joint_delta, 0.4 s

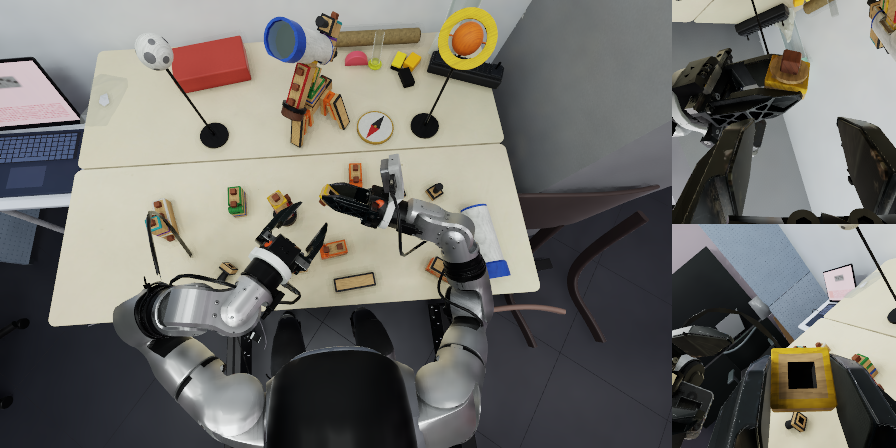R joints -46 -38 5 -4 94 52 17, 317 0 247, 32 94 9, 77 -21 -60, 31. L joints -74 63 -16 -44 52 -59 -60, 268 34 273, 78 -54 -33, 62 74 27, 47. Camera 138 0 703, 27 -1 -96, -5 -100 0

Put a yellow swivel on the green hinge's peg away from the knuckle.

R486523449513506545522489 L452445402429598466404501
